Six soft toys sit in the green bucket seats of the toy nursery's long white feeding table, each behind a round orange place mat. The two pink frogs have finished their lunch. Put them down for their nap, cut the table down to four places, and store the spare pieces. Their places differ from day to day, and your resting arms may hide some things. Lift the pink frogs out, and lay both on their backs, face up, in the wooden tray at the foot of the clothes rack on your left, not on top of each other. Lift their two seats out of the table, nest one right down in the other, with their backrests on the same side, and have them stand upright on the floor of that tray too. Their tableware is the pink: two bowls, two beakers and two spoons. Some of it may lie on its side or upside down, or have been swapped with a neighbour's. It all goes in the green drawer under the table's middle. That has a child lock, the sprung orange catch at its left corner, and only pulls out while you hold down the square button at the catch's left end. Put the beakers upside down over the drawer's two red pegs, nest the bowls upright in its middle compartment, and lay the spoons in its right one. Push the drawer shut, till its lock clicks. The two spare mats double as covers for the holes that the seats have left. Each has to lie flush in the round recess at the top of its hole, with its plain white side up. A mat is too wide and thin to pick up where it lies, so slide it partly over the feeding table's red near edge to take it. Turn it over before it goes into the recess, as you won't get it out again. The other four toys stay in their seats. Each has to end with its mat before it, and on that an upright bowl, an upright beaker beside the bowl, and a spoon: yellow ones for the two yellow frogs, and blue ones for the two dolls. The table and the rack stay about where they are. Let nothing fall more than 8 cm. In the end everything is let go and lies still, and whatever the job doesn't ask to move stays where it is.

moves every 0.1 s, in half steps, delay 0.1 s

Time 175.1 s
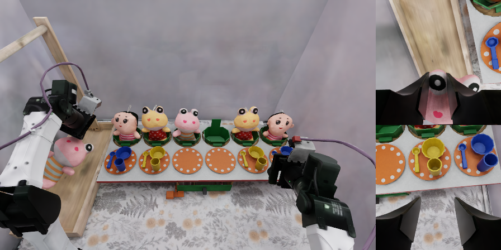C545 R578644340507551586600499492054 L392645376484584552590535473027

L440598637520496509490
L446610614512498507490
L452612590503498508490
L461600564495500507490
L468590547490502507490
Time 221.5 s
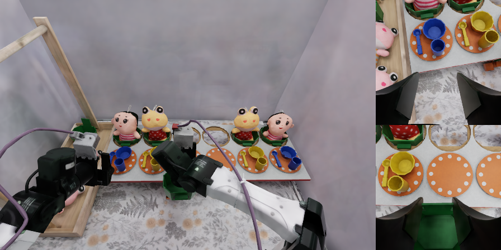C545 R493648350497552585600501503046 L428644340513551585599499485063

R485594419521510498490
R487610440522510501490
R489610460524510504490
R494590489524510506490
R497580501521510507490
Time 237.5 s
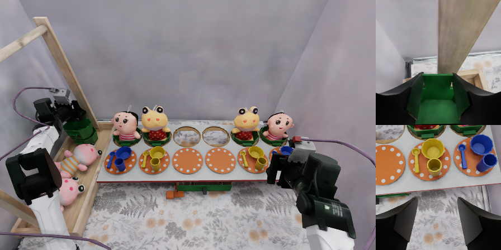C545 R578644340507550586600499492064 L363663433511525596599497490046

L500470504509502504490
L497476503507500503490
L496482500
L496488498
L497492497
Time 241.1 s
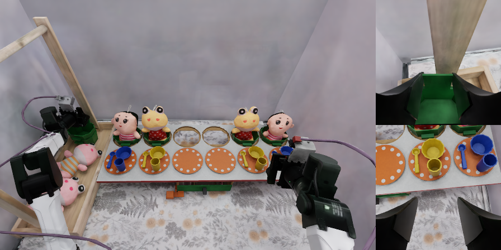C545 R578644340507550586600499492064 L364672434512520597599500488046

hold
hold
R479504513497500501477 L501500498498500499518
R460510526493498501477 L501500498498500499518
R421520551488498501483 L501500498498500499518
R398526573488502503500
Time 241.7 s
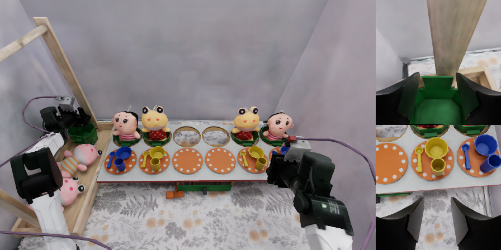C545 R574646341505553585600498496042 L364672434512520597599500488062

R382522590488506501500 L500472489
R379508602495512502500 L498442479
R379496611500516504500 L499414454
R374488613504518506500 L497382427
R369492615501516507500 L528362392503504503500
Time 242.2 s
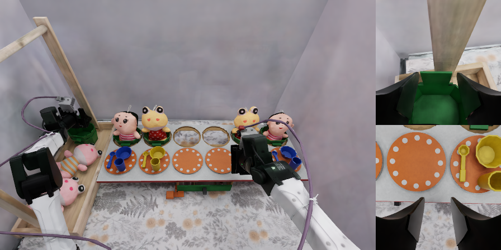C545 R547659356499568573600496505042 L364672431512525596599497488063

R362496614499514508500 L557364370502510505500
R362502610497512507500 L595390358497516507500
R364508602493510506500 L616418359492520508500
R377510586491508505500 L619450369489520506500
R389512574489506504500 L619470382487520505500
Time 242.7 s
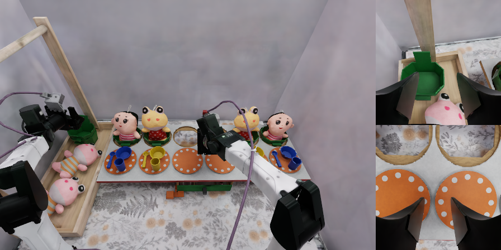C545 R518664378499572569600498504041 L374651407514526596599500486063

R416508553490508502500 L603484399488518503500
R435504539491506500500 L585492411488516501500
R458500521493506501500 L581494411488514501500
R471496511494506499500 L586496404488514503500
R486494503496506500500 L604492386486516503500
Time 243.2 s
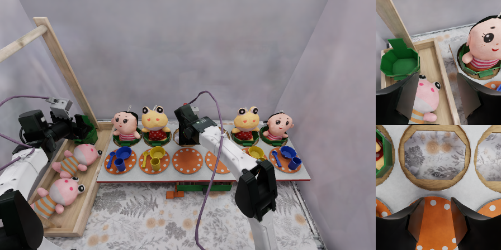C545 R502668390498576565600499504041 L391646389521531593598500478063

R492490499 L615488373487516505500
R498490495 L604490377487514505500
R498488495 L591500387485512504500
R495486498 L572514405483508504500
R494484499 L561528415479506504500
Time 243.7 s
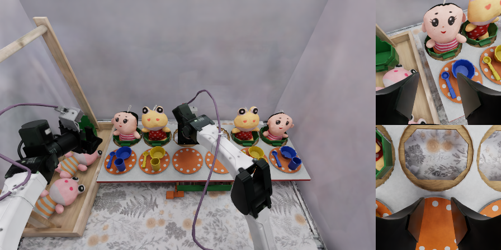C545 R501669390499578563600499504041 L411640368530534589595502467063

R496486500 L573534403477506503500
R497490501 L584528388479508504500
L599526369479508504500
L600524361479508504500
L585530376477504503500
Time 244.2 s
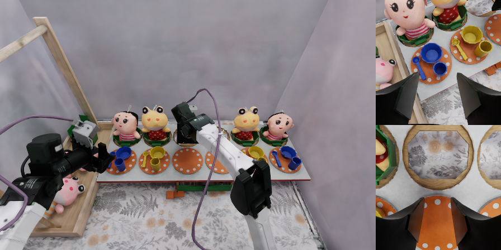C545 R500667389499577563600500502041 L430640349538540583591503458063

L566542394474498504500
L537548425474492504500
L521544446479488504500
L499538471483486504500
L491528485488486503500
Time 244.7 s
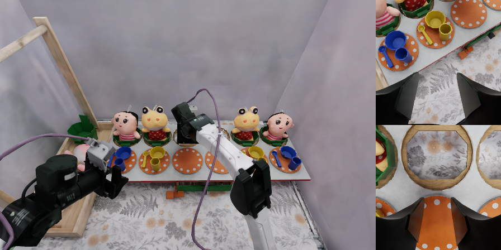C545 R501667390499577563600499502041 L444641331544546577587500450063

L489522495492490503500
L492518499494492504500
L496516498495496502500
L497516497495496502500
L497514497
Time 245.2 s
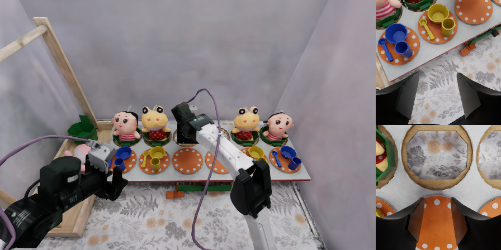C545 R501667390499577563600499502041 L443643330540549578589500454063

L499510497
L500506500
hold
hold
hold
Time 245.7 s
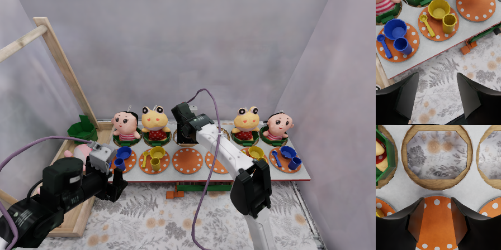C545 R501667390499577563600499502041 L443644330539551577590499456063

R485518509501490498500
R471536516501478498500
R467548516500476500500
R467554512500476500500
R477554503497482501500
R483550499497488501500
R487538499497490501500
